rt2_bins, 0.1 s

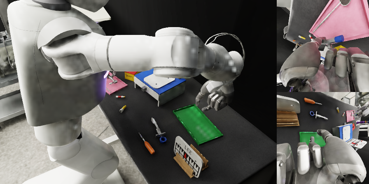R 435 -347 195, -62 24 -75, -56 54 63, 23, tips -48 -78 195, -47 -109 196, -30 -74 98, -9 -79 96, 11 -86 85. L 282 229 50, 4 -34 -94, 99 13 0, 14, tips -46 84 193, -47 108 195, -25 80 101, -5 81 94, 14 86 83. Camera -126 -782 819, 40 66 -63, 86 -52 0

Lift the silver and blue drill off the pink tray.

0 119 149 127 153 137 119 196 128 128 128 128 128 128 128 128 128 128 128 128 128 128 128 129 117 138 121 119 117 255 128 128 128 128 128 128 128 128 128 128 128 128 128 128 128
